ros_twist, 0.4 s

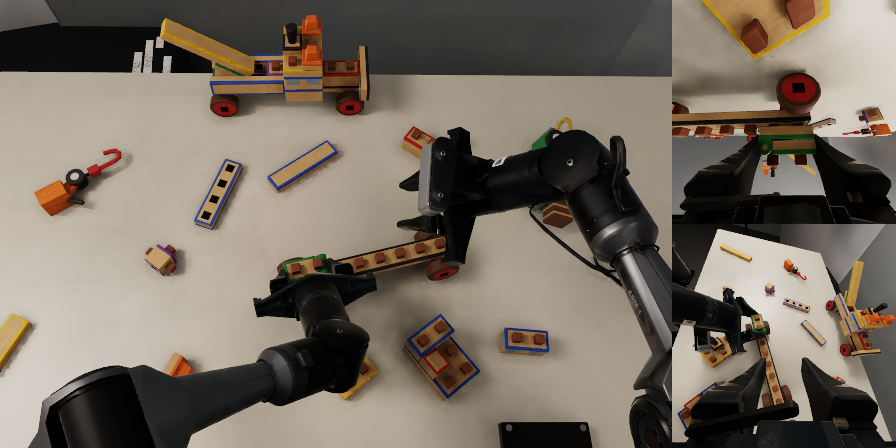R 344 -95 224, 20 65 -73, 98 -10 18, 45. L 304 38 86, 71 19 -68, -24 97 2, 63. Camera 9 5 865, 43 -1 -90, 0 -100 1

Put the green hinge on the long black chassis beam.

right_twist: {linear: {x: 0.000, y: 0.000, z: 0.000}, angular: {x: 0.00, y: 0.00, z: 0.00}}
right_gripper: {position: 0.046}
left_twist: {linear: {x: -0.017, y: 0.013, z: -0.061}, angular: {x: 0.07, y: 0.09, z: 0.02}}
left_gripper: {position: 0.050}
